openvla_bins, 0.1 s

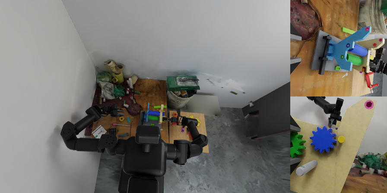R 204 242 1354, -99 -10 5, 3 23 97, 44. L -222 168 1267, 76 23 61, 11 88 -46, 30. Camera 1424, 2 -47 -88

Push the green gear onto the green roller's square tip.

127 128 128 128 128 128 67 128 128 128 128 128 128 73
